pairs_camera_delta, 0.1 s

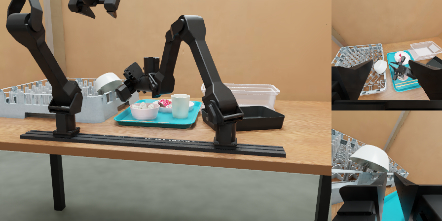R -159 -119 1309, -63 -14 76, 67 -60 44, 15. L -223 -341 1144, 30 37 88, 93 9 -35, 85. Camera 319, 0 -97 -23

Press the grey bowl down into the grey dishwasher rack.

R: position x=-10 y=-1 z=+11 rotation rx=+0.0 ry=+1.0 rz=+0.3 grip=+8 | L: position x=+0 y=+0 z=+0 rotation rx=+0.0 ry=-0.1 rz=+0.0 grip=+1
